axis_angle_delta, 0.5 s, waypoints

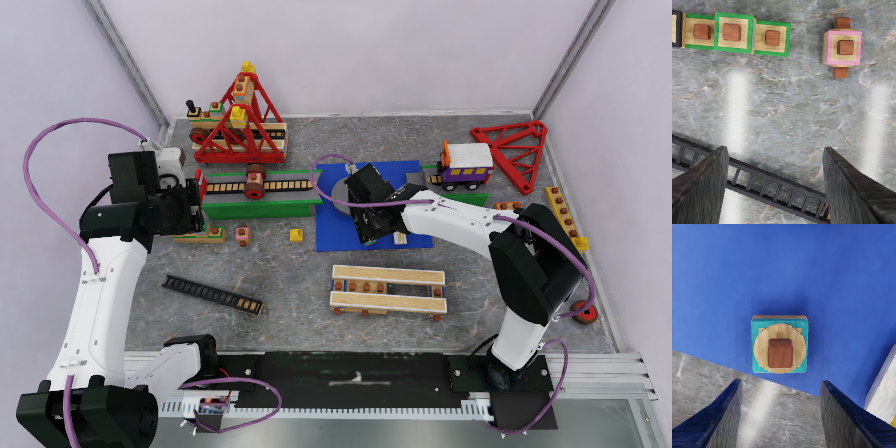R 313 -49 60, 46 17 -87, 36 -93 0, 38. L 267 330 201, 64 4 -77, 6 -100 0, 45. Camera -110 4 850, 49 3 -87, 1 -100 -3

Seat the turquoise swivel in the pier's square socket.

right position: 0.8 0.2 -1.9; rotation: 0.20 -0.21 0.96 0.5; gripper: 3.7
left position: 0.0 0.0 0.0; gripper: 4.5
